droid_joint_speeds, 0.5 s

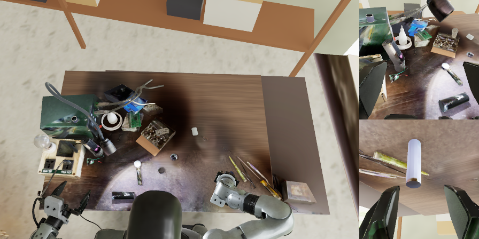R joints -75 -80 98 -34 -51 16 59, 256 -212 98, 44 -20 -88, 40 92 0, 45. L joints 11 18 79 -40 -22 51 -81, 154 295 219, 92 -29 -27, -29 -96 5, 82. Camera 21 -31 1145, 40 1 -92, 7 -100 2

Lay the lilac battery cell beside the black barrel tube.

[0.01, 0.00, 0.00, -0.01, -0.01, 0.02, 0.00, 0.44, 0.00, 0.00, 0.00, 0.00, 0.00, 0.00, 0.00, 0.00]
